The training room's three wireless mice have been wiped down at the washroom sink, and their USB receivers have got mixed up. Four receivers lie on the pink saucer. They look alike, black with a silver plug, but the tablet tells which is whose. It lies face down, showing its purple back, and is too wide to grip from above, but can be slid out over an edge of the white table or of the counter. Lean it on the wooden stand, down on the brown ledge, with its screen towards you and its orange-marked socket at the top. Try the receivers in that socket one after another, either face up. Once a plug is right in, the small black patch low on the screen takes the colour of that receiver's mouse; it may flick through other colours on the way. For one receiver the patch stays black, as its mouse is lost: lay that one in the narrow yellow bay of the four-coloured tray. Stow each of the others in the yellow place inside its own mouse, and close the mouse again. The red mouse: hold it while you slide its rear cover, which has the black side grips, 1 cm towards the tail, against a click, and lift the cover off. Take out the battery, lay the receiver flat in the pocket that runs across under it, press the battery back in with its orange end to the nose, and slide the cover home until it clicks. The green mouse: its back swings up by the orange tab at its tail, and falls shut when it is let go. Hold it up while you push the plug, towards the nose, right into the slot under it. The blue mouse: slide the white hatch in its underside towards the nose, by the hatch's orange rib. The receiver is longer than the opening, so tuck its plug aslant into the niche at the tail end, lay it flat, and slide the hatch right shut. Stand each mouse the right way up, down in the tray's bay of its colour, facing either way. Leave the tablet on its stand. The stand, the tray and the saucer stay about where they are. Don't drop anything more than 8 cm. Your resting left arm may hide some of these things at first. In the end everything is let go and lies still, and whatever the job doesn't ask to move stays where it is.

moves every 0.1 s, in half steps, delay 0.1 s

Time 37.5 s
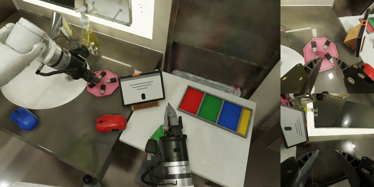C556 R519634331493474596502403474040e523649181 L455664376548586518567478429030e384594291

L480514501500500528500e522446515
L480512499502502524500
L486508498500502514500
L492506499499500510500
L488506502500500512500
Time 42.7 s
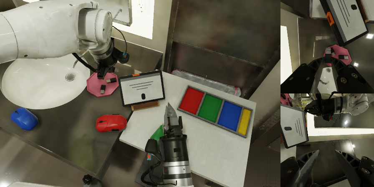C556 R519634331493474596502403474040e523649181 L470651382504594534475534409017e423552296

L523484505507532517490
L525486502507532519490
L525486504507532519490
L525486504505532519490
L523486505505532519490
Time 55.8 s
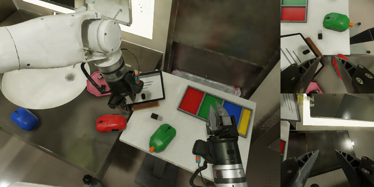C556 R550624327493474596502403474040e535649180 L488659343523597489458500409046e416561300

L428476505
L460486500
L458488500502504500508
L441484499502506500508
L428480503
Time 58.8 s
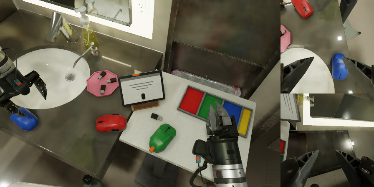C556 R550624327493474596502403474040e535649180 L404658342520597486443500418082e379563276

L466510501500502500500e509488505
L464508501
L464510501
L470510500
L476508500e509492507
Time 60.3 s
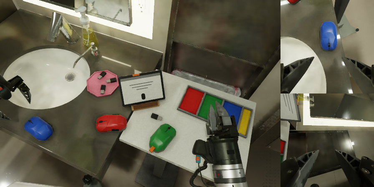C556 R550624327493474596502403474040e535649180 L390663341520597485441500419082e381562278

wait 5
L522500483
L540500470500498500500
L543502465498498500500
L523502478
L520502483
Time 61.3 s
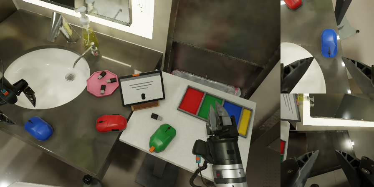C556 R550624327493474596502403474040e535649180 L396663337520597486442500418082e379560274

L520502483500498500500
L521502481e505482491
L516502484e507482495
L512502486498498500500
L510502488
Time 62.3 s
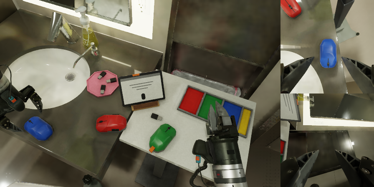C556 R550624327493474596502403474040e535649180 L403663331520597486444500417082e379556270

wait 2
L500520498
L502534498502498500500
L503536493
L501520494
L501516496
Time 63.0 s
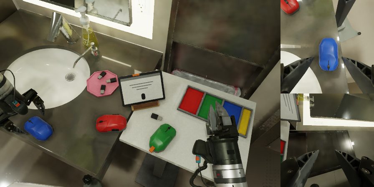C556 R550624327493474596502403474040e535649180 L403668331520597487444501417082e379557271

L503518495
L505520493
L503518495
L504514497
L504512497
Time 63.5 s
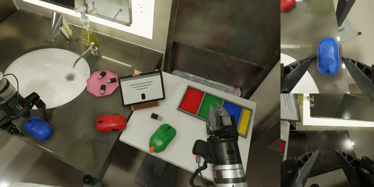C556 R550624327493474596502403474040e535649180 L404672330520597487444500417082e379559272

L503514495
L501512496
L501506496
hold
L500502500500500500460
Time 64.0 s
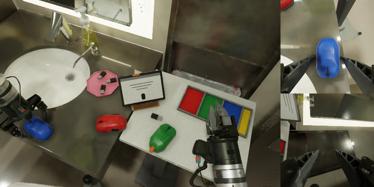C556 R550624327493474596502403474040e535649180 L405674330520597487444500417082e379559273

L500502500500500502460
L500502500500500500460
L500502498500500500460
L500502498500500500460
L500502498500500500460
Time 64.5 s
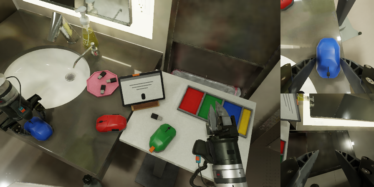C556 R550624327493474596502403474040e536649180 L405674330520597487444500417062e379559272

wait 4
R486502516497488496500 L502472502
R471504535495474491500 L505442503502502500490
R482500527497480492500 L505448509
R479496523493482491500 L526472524515506494490
R464496528488476488500 L546482540525512488490
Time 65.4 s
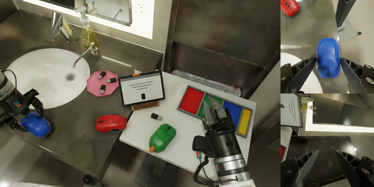C556 R545625332478478595501402478040e544651185 L406667331521597489443503418062e378557270

R474488518495482491500 L539484531519510491490
R472488516493482491496 L541486530521510491490
R459490520486476486500 L551488541529514488490
R472486514492484489500 L539488529519510491490
R469484511494484489500 L539486529519510491490
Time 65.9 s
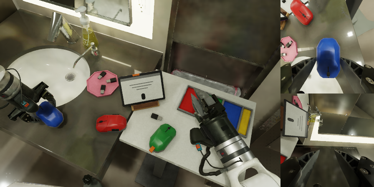C556 R536623337459491591495401487037e559651194 L416664340529595507437524426062e375559265

R453486511488476486500 L551484541529514488490
R469484509492484489500 L538488527519510491490
R469486507492484489500 L538488525519508491490
R452486505486476486500 L550484539529512488490
R450478503485472482495 L560482538532516485490
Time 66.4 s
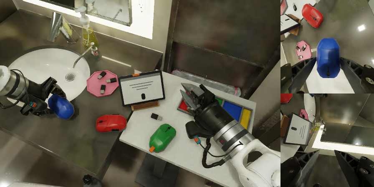C556 R526620338443504582486401496037e572647205 L426662348538590522434544439062e371563263

R452478501485474482495 L560482538532516485490
R453480497485474480500 L560482534532514485490
R455478495485474480500 L557484530532514487490
R458478490485474482500 L554484524530514485490
R459478486485474482500 L552482523530514485490
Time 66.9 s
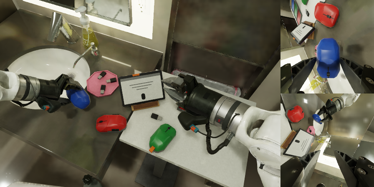C556 R512616336427526563470405505033e590632225 L441658357553574541434567465062e367573261

R463478481485474480500 L547482519532514487490
R465474479485474480500 L547480515532514485490e489540496
R464474475485474482500 L544478510532514485490e491536495
R463472471486474484500 L542474508532514485490
R465472469485474482500 L538472500530514487490
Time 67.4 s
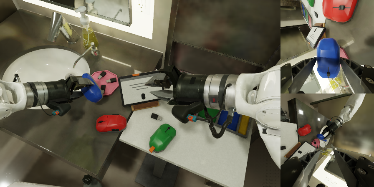C556 R502612329421548538452413511033e593619245 L453654361568552552441581496062e364582260

R465472469485474482500 L534472499530512487490
R467472468485474482500e484436569 L533472493532514485490
R467474466485476482500e483428561 L530474487532514487490
R484484484492488489500 L526474484532514487490
R494492499 L525470480532514487490
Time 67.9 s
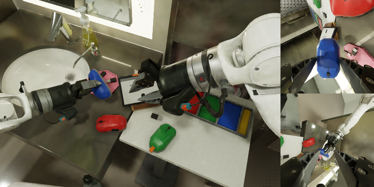C556 R494606320424564512437423509033e589607262 L462646359580527554453584528062e365585262

Re513474490 L523472478531514489490
Re518466485 L523470474531514489490
R504500501 L520468473533514489490
L520468471533514489490
L520466469533516489490
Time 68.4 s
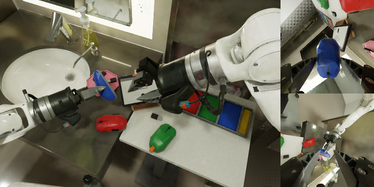C556 R493606320424564511436423510033e590602262 L468638352588502547468575557062e367585267

Re516464484 L517466467533516491490
Re517458481 L517466467533514491490e509512521
R504500501 L517466465533514489490
L517466465533514489490
L517468465533514491490
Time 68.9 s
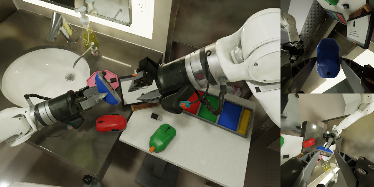C556 R493606320424564511436423510033e592598260 L473629342593481532484557581062e370588274

Re508472489 L517466463533516491490
Re510468486 L517466463533516489490
L517466463535514489490
L517468465533512489490
L510480482519508495490
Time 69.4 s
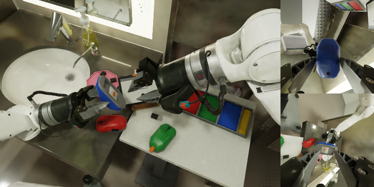C556 R493606320424564511436423510033e593595259 L477621331593465510501530595062e374590280

L508484485516506496490e500520500
Re505480493 L509480478521508493490e500526500
Re505478493 L509476480521508491490
L507486491512504496490
L507490493510504497490
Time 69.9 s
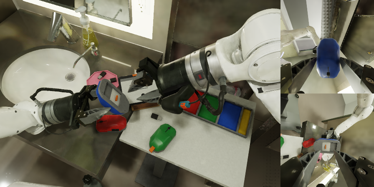C556 R493606320424564511437423510033e594593258 L479617326591460497509514599062e375594282

L507488491512504496490e500518498
L507488491512504496490e497522494
L501488496509502495490
L503488495508502497490
Re503484495 L505490495508502497490
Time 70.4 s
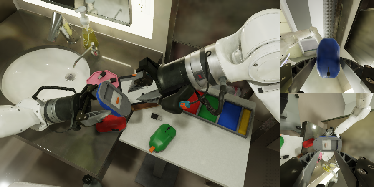C556 R493606320424564511437423510033e594593257 L480615323590458491513505599062e375597282

Re503484495 L505488493510504497490
L503490495508502497490e497520494
L502494502e495518491
L499494506
L501496504
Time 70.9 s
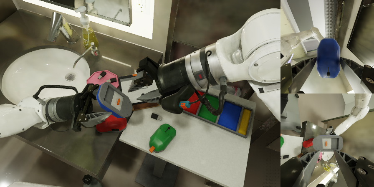C556 R493606320424564511437423510033e594591257 L481613321589457487515500599062e375599281

L501496504
L501496504
hold
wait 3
R482514503
R464530503500498498500
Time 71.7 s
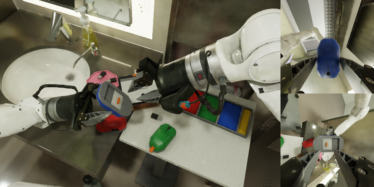C556 R493606320424564512437423509033e594591257 L481613321589456487514500599062e375599281

R456538500
R460536502
R472526502
R482518501
R490508499500500500468
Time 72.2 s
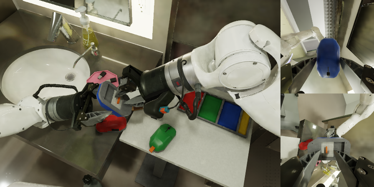C556 R485613321425565511436424509033e592593261 L481613322589456487514500599062e375599281

R491506495498500500468 L501500496
R495504497498500500483 L501500496
hold
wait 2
R492496501
R488490502
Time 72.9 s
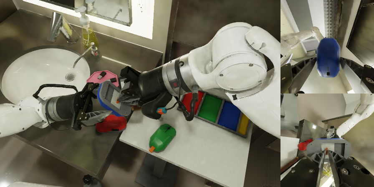C556 R484613321425565511436424509004e591593262 L481613322589456487514500599062e375599281

R484486502
R484484502
R484484502 L502498498
R484486502 L502496498
R484486502 L502496498
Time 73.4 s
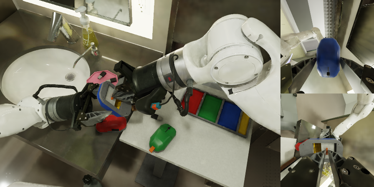C556 R480609322424565511436424509004e589592265 L481614322589457488514500599062e375599281

R484486502 L502496498
R490492501 L504496497
R494498501 L504496497
R496498499 L503498495
R496498499 L503498495
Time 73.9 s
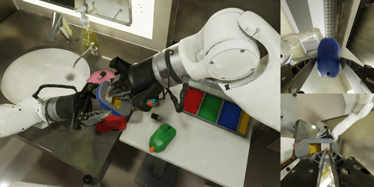C556 R479608322425565511436424509004e588591266 L481613322589456488513500599062e375599281

R496498499 L503498495
R496498499 L503498495
R496498499 L503498495
R496498499 L503498495
R496498499 L503498495
R496498499 L503498495
R496498499 L503498495
R496498499 L503498495
R496498499 L503498495
R496498499 L503498495
R496498499 L503498495
R498496498500500500514 L503498495
R498496498500500500506 L503498495
R526484500498502498500 L504498497
R555472500496504499500
R541474506
R537506515491508495500 L497502505
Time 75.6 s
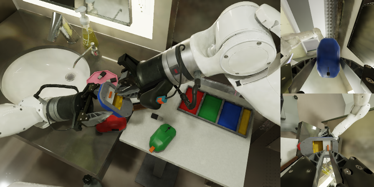C556 R484604321425566510435425512009e589589264 L481613321589456486515499599062e375599282

R548532521480512491500 L496502503
R546530526481512493500 L498502502
R546530524479514493500
R550538523473516492500e500482498
R533524517483512496500e501478496
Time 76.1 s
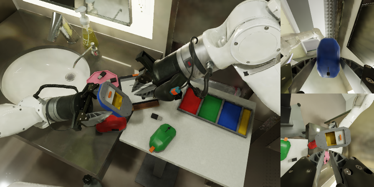C556 R495612326430572505433433531009e589589264 L481613321589456487515499599062e375599282

R527520516483512496506
R528526512473514496506
R524534511467518497507
R515530508467518499500e490486512
R507528505467518499505e488480512
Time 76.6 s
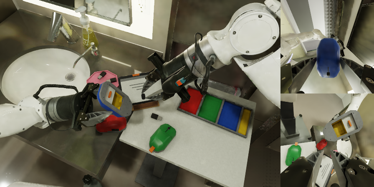C556 R501619328433574496436445554016e588587266 L481613321589456487514500599062e375599282

R505524509469520496500
R497522508469520496500
R491522507469520498500
R487522508469520498506
R485522510471522496506e480482517
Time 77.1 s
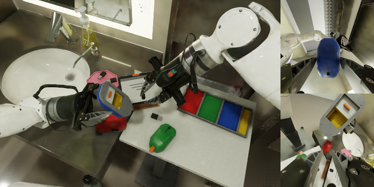C556 R499626330432573487448465578021e584585270 L481613321589456487514500599062e375599282

R482524513473524494506e480478517
R482524517475524492500
R478526517476526491500
R479530519478526489500
R482534517480526487500
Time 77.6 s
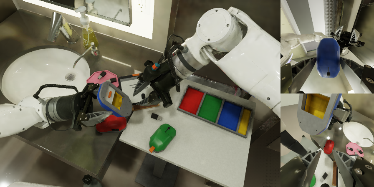C556 R494633333434573484466489593027e579582275 L481613321589456487514500599062e375599282

R483536519482528487500
R489540520484528484505e480484513
R495542519485526482505e478482513
R505544519489526477500
R507544519491526477500
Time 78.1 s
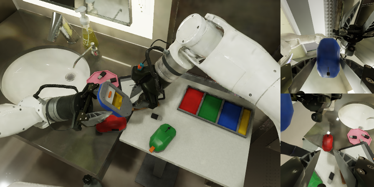C556 R490644338442581488491508599032e574580279 L481613321589456487514500599062e375599282

R512544514492526475500
R518544513494524475500
R526542510496522474500
R533542507498522472500
R537540505500518470500
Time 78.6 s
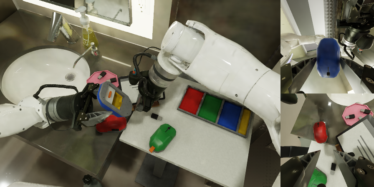C556 R496656342461592495517513598032e570579282 L481613321589456487514500599062e375599282

R541538502499516468500
R540534500500516470500
R536526499502512475500
R528520500501510482500e484476502
R514508500501506490500e484472502
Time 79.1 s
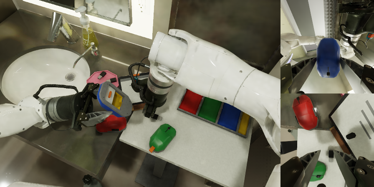C556 R505666342485599499533506594032e566577284 L481613321589456487514500599062e375599282

R517506504501504490500
R516508502501504490500
R514510500501504490500
R512508500501504492500e484476500
R510506501501504494500e482470499
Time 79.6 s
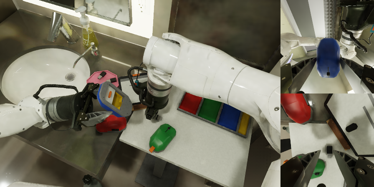C556 R509669342494600499537503593032e563574285 L481613321589456487514500599062e375599282

R513502504503504493500
R510502502501504494500
R510504499499504494500e482482501
R506502501e480476501
R505498505
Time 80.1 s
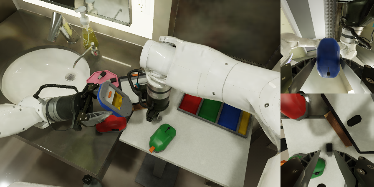C556 R512671341499600499541501591032e559569285 L481613321589456487514500599062e375599282

R501496504
R499496504
R499496504
R498496502
hold
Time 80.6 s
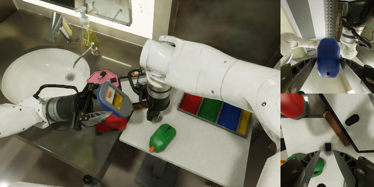C556 R512671342500600500541500591032e558568285 L481613321589456487514500599062e375599282

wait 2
R502510502500498500500
R503516504
R504520501500496500500
R502518502e478484503
R504516501e472478502
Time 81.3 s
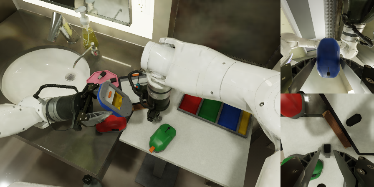C556 R512673342499600500539500592032e558568285 L481613321589456487514500599062e375599282

R509508507
R507510505
R500512502
R500510498e476486504
R500506500e476482502
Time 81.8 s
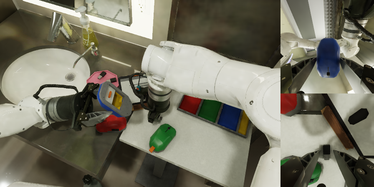C556 R512676343499600500539500592032e554566286 L481613321589456487514500599062e375599282

R507500503
R502500502500498498469
R500500500500498498469
R500500502500500500483
R502500502500500500484
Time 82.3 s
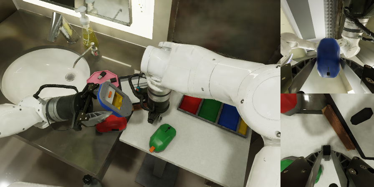C556 R512676343500600500538500593017e551563286 L481613321589456487514500599062e375599282

R502500500500500500484
R500500500500500500484
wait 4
R500466498
R500432498501502504490
R500402500502506512490
R499392494501510520490e528442453
R495388493502508524490e531444447
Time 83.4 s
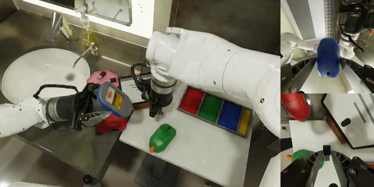C556 R512662342493600500541503591017e555557281 L481613321589456487514500599062e375599282

R496388488502506524490
R489392481500504528490
R482394476503502532490
R477398469505498534490
R475402465505494536490
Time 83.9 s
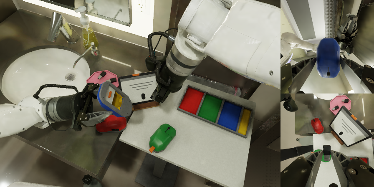C556 R509634337468595501542513590017e566548267 L481613321589456487514500599062e375599282

R474412461505490536490
R476422461507488535490
R476432461509486535490
R476440463511486533490
R475450465511486531490
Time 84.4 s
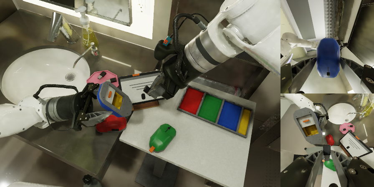C556 R503613328439579502528519594017e579550254 L481613321589456487514500599062e375599282

R475456465511486533490
R477464469513488532490
R478472473515490532490
R476480477515492532490e541554476
R477484481515494532490e538558480
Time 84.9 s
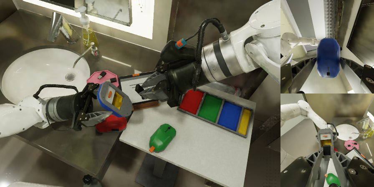C556 R497602321418558504513512599017e589558247 L481613321589456487514500599062e375599282

R476492489513498534490
R475498496511502535490
R472514500509506531490
R470520504508506525490
R476520502503504518490
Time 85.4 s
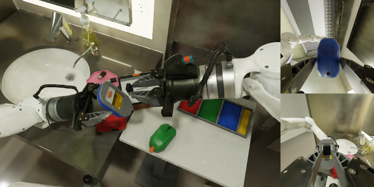C556 R491601320405531511512502599017e596570243 L481613321589456487514500599062e375599282

R482518501499502508490
R486516500
R486514500
R488512500
R490510498
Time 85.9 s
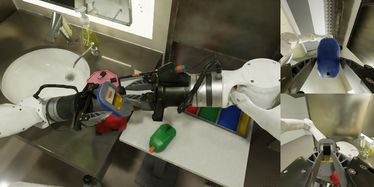C556 R487605321404525512513502599017e596573245 L481613321589456487514500599062e375599282

R490510499
R490510499
R492510499e501510504
R494506499e502510502
R498504498
